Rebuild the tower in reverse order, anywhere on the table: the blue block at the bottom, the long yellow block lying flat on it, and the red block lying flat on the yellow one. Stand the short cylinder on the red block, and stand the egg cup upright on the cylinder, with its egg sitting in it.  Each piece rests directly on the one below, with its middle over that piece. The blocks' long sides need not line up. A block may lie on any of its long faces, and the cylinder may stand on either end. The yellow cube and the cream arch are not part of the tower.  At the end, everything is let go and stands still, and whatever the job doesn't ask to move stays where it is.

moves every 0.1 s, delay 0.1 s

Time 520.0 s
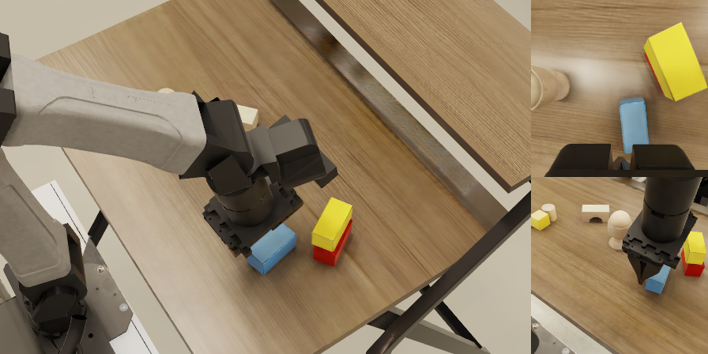C555 R491715367517596523562507422007

R512476501500496496540
R524472503500491491528
R527479503500490490510
R525487503500490491506
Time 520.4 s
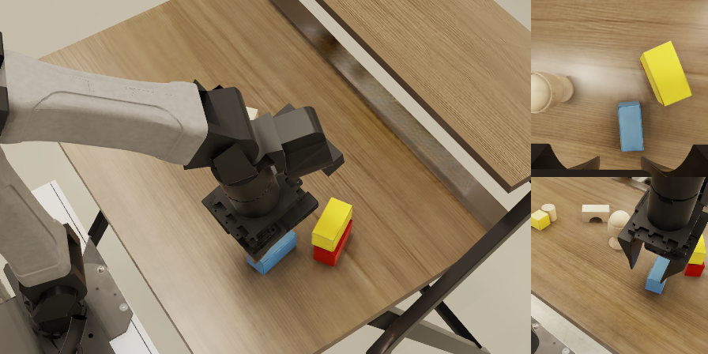C555 R496709368521595524566504425058

R516494502500493495500
R513497502500495496500
R512495502500497496500
R512494502501498495500
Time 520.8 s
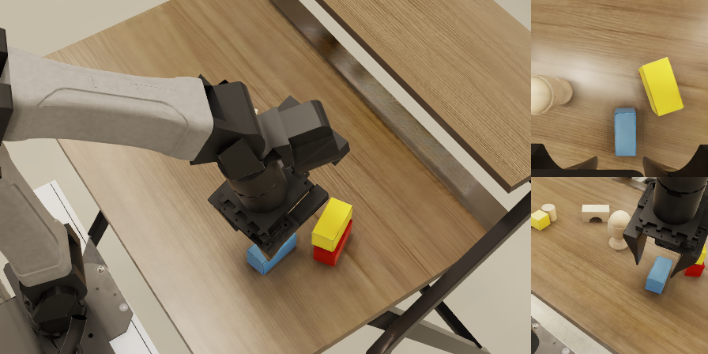C555 R497709368520595524570503428056

R512493502501498495500
R511494502501498496500
R511494503501499496500
R508496502501500497500
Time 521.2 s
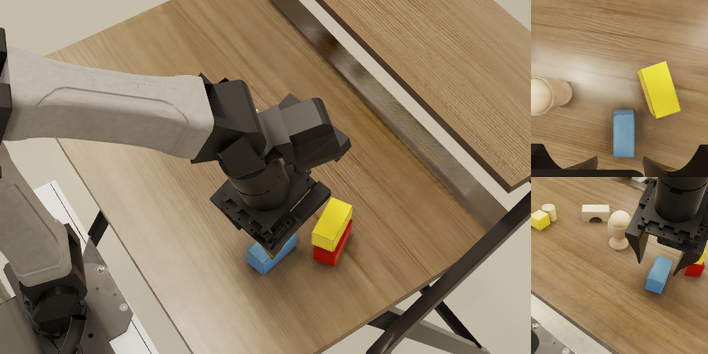C555 R498708368522594525571502429056

R504499501
hold
hold
hold
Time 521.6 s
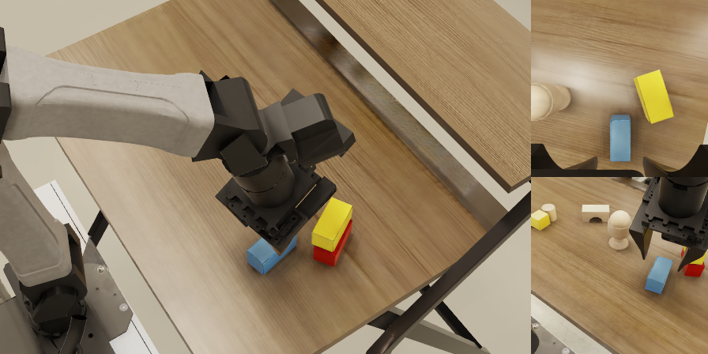C555 R500707368524594525571501430056

hold
R501510501
R503518503
R503524504
R500527504
R498527504
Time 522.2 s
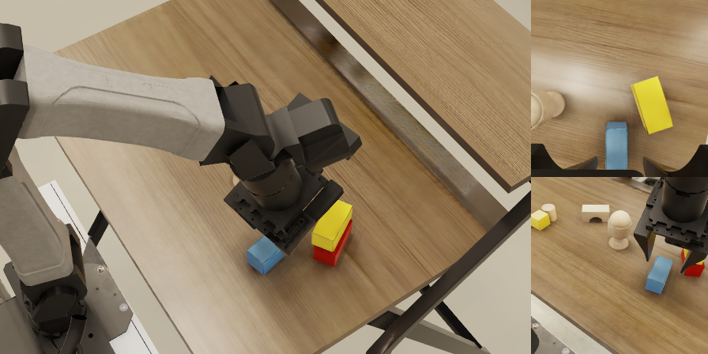C555 R503711369525593526571500430056

R498525504
R497518504
R495512503
R493508502
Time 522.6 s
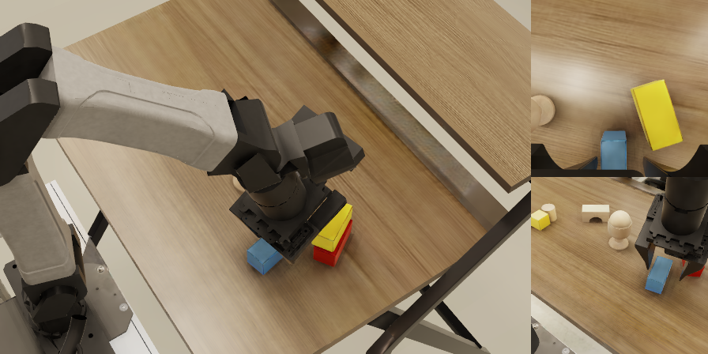C555 R504716370526593526571500430056

R492507501
R490508501499501503500
R489508501499501504500
R490507500499501504500
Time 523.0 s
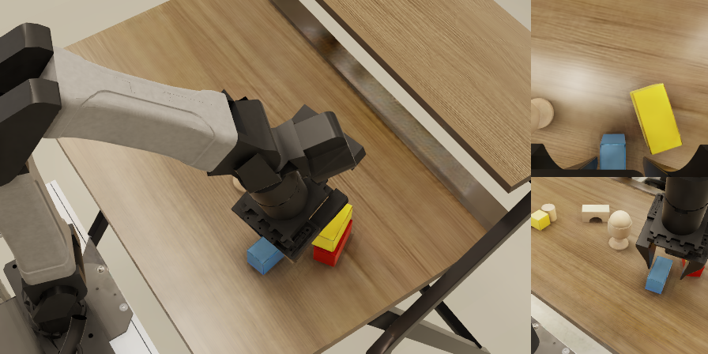C555 R504717370525593526571500430056

R493504499
R496502498
R497501499
R498501499
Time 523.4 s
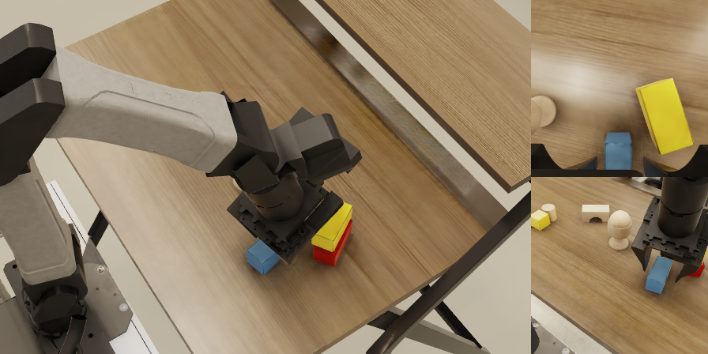C555 R503718370524593526571501429056

R498501499
R498501498
R498500498
R498500498
R498500498
R498500498
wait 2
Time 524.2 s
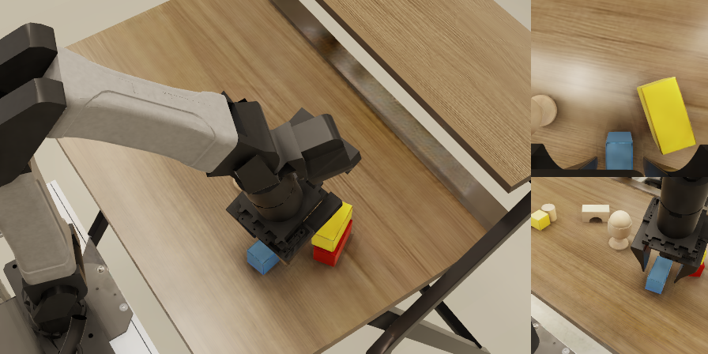C555 R502718370523594526571502429056

hold
hold
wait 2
R501499500500500499460
R501499500500500499460
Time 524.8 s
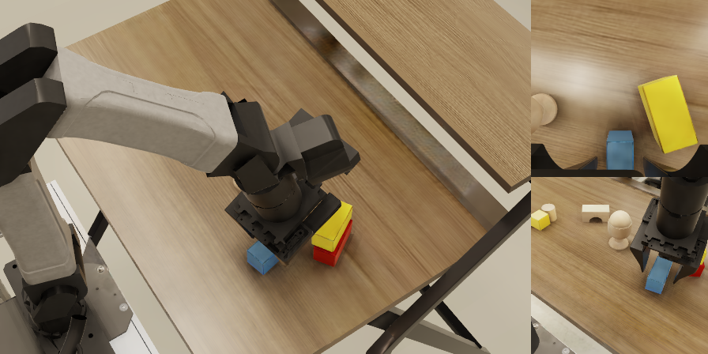C555 R502718370523594526571502429049

R501499500500500499460
R502499500500500499474
R502499501500500499475
R502499501500500499475
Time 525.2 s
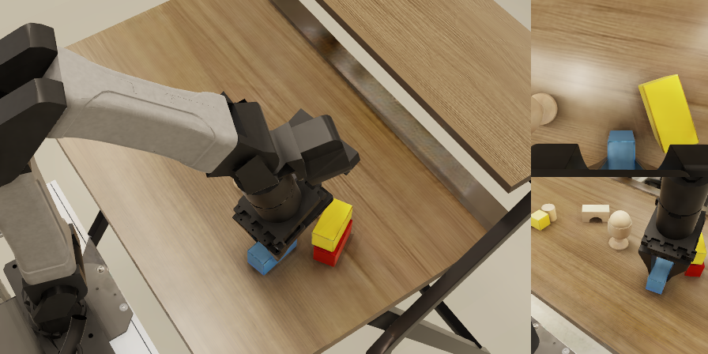C555 R502718370522594525571502429027

R502493500
R501487500
R495480495500503499490
R489472490500507499490
R488478487501509497490
R488489487501511497490
R490499489500509500490
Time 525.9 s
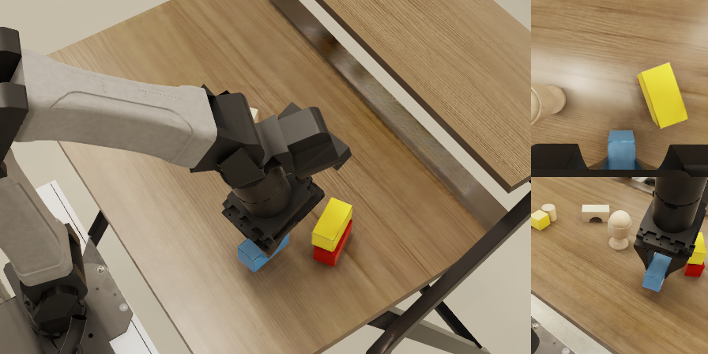C555 R498712368526593524567500426027

R493503493500506501490
R500499498501504500490
R502497499501503499490
R503497499501503499490
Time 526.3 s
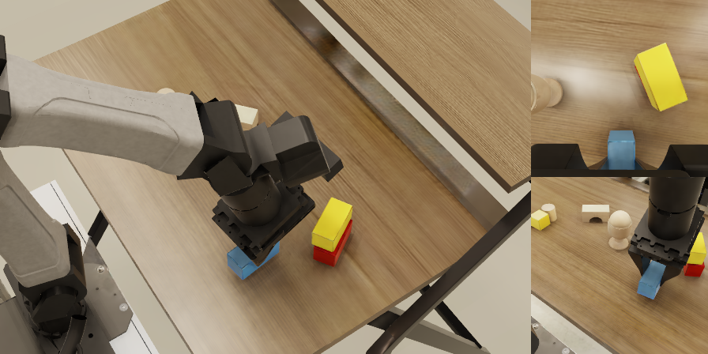C555 R496714366525594523565501424027

R502497499501503499490
R502497499
R502497500
R502497500
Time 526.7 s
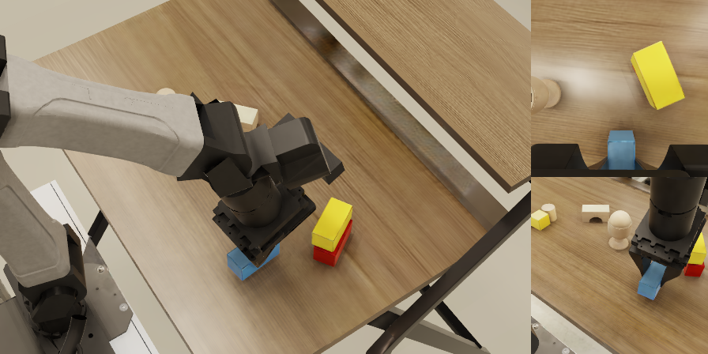C555 R496714366525594523563502423027

R502498500
R502498500
R502499500
R502499501
R502499501
R502499501
R502499501
R501499501
R501499500
R502499501
R502499501
R501504500
R501509500
R501511500
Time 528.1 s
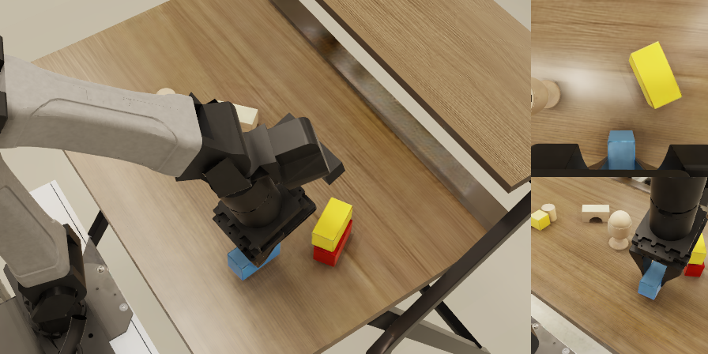C555 R496713366526594523563501422027

R499514500
R496515499
R496515499
R496513499
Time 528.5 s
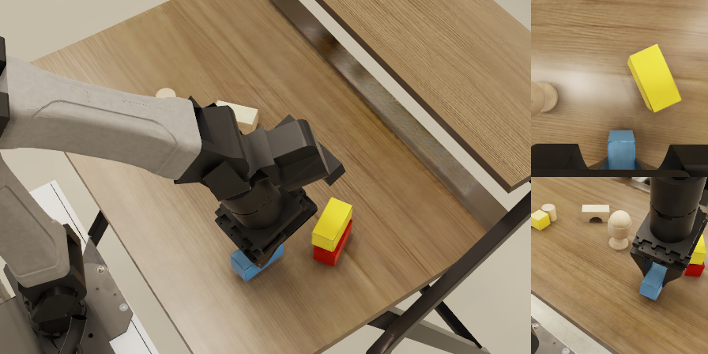C555 R497715366528593523563501422027

R497511499
R496510499
R495510499
R495510498
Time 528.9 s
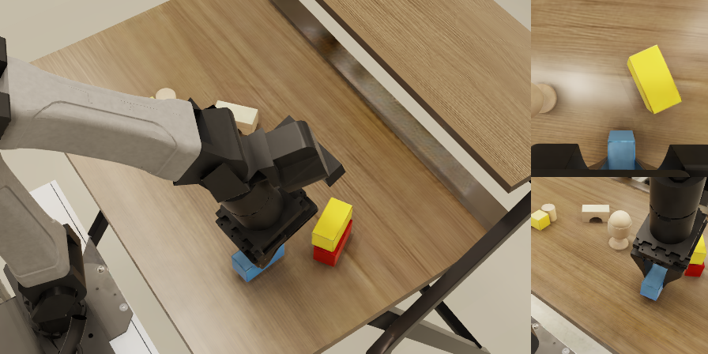C555 R497715366529593523563500422027

R495511498
R495509499
R497507499
R499504499
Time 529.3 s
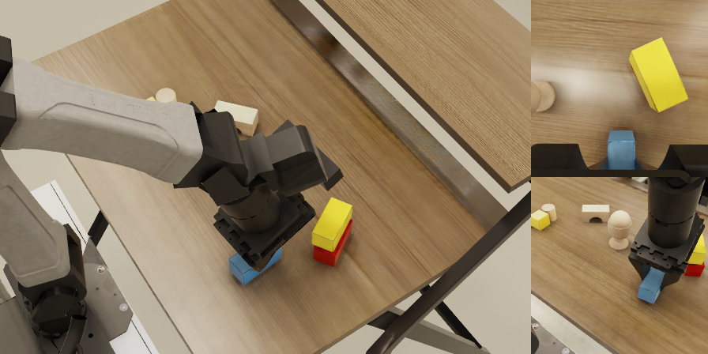C555 R496717366526594523563501422027

hold
hold
hold
hold
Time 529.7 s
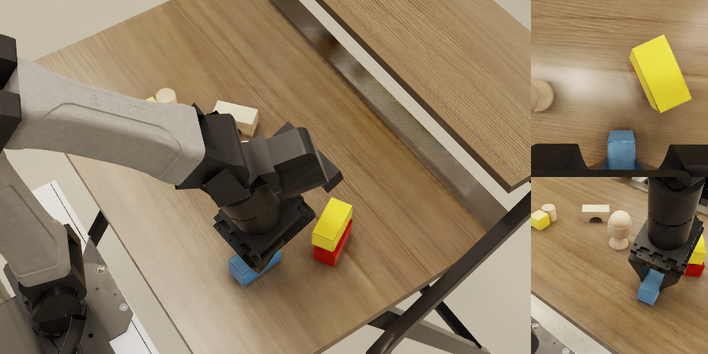C555 R496718366526594523563501422027

R499500500500500500531
R499500500500500500531
R499500500500500500529
R500499500500499500509
hold
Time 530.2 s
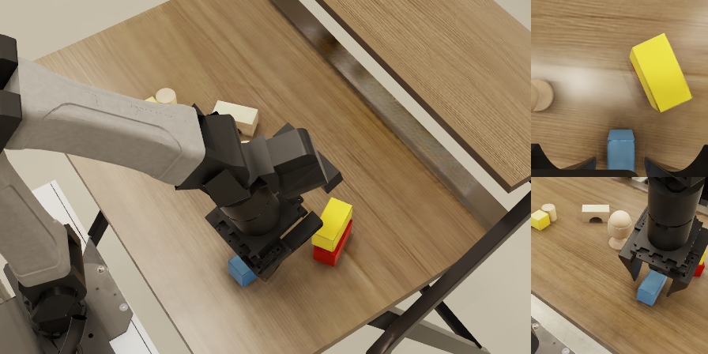C555 R496718366526594523563501422058

hold
hold
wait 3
R500489500
R500480500
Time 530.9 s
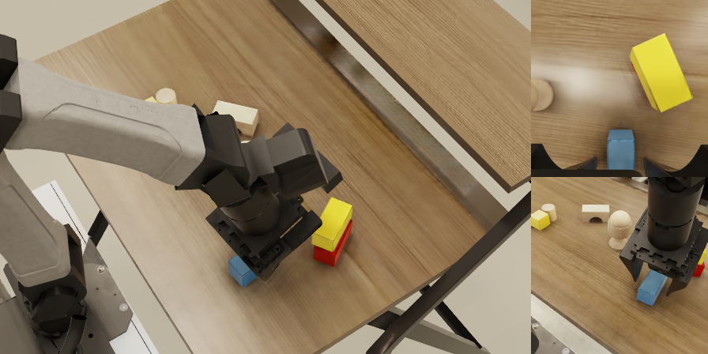C555 R496718366526594523563501423057

R507462502500494500500
R517445505500487498500
R533443511501480498500
R539453515501476500500
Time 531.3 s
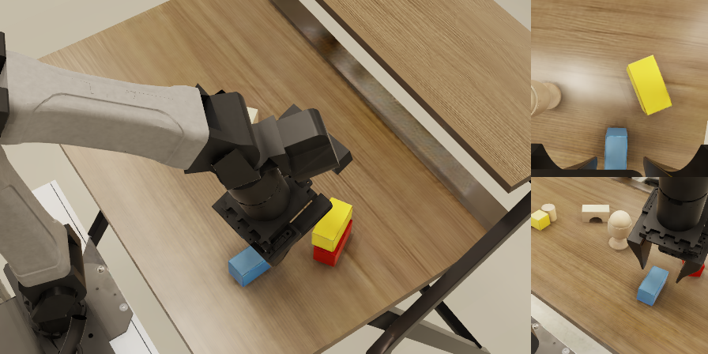C555 R501707366527593523568498427057

R539476518501474505500
R536491519501474507500
R524503516501478507500
R515509513502482505500
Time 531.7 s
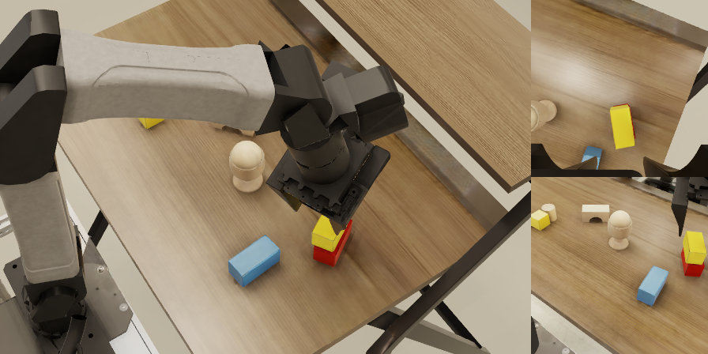C555 R518699370522593527582497444057

R502506509502488504500
R498501508503492503500
R499496508503495502500
R500495508504497501500
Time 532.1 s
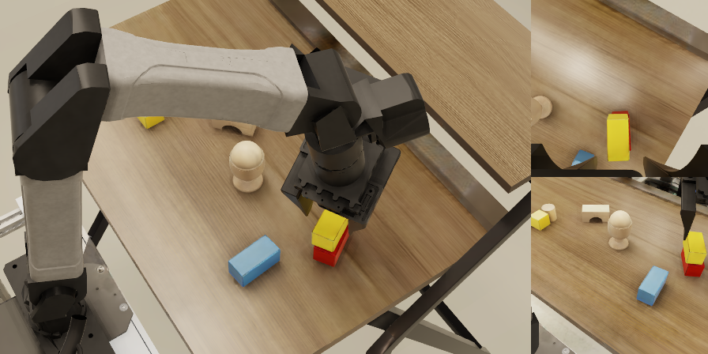C555 R520702371516594528588499453057

R500495508504498501500
R500496508503498501500
R500497507503499501500
R499499505
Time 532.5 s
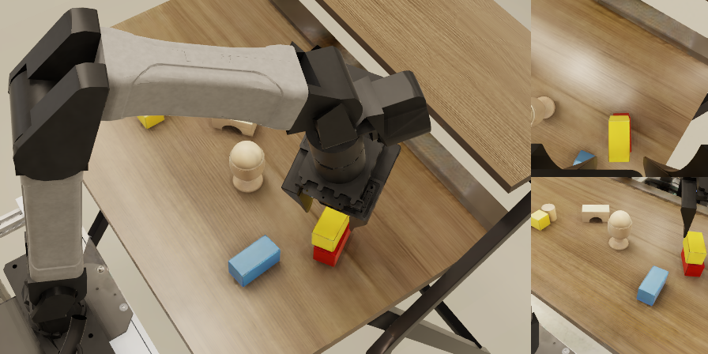C555 R520701373516594531589500454057

R498500502
R498501501
hold
hold
